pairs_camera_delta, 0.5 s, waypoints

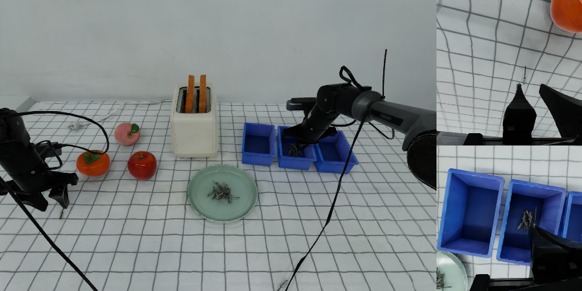R 244 -3 696, -4 46 89, 100 -4 7, 2. L -378 134 536, -1 76 65, 98 -13 16, 38. Camera 513, 2 -74 -67

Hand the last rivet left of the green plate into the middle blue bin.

R: position x=-6 y=-4 z=-45 rotation rx=-1.7 ry=-3.1 rz=+3.4 grip=+18 | L: position x=-10 y=+3 z=+40 rotation rx=-0.4 ry=-2.5 rz=-2.1 grip=-16
